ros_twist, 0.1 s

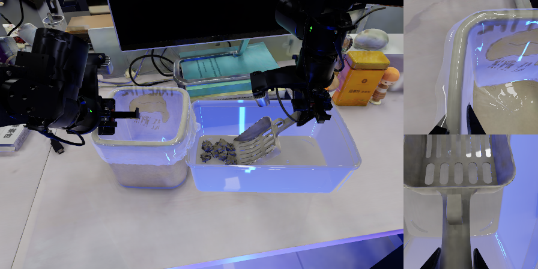R 372 -192 128, 4 -1 -100, 99 -12 4, 21. L 393 179 131, 66 -8 -75, -12 -99 0, 10. Camera 4 18 473, 70 -4 -71, -8 -100 -2

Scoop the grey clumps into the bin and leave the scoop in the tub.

right_twist: {linear: {x: 0.012, y: 0.107, z: -0.009}, angular: {x: 0.07, y: 0.00, z: -0.01}}
right_gripper: {position: 0.000}
left_twist: {linear: {x: 0.001, y: 0.004, z: 0.001}, angular: {x: 0.02, y: -0.02, z: 0.01}}
left_gripper: {position: 0.000}
